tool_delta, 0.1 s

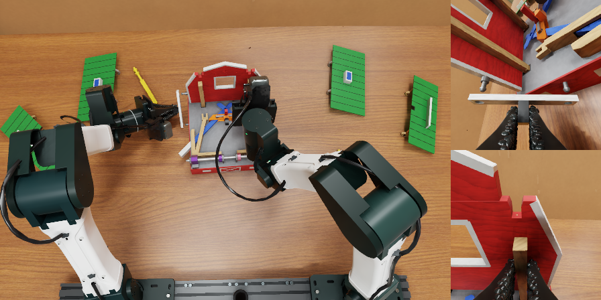R 57 653 404, -8 19 98, 100 1 8, 10. L -143 722 383, 83 31 45, 4 79 -62, 9. Camera 789, 0 94 35, 100 0 0

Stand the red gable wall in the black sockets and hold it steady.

R500500500500500500490 L502501501500501498491
